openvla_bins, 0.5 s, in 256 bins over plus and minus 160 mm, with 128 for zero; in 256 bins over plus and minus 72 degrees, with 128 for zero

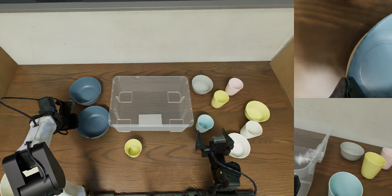R 263 141 726, -2 -83 55, 98 -14 -17, 93. L -345 118 863, 13 12 98, 98 -15 -11, 4. Camera 883, 1 -49 -87

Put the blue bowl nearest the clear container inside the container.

128 128 128 128 128 128 255 120 114 105 129 127 128 0
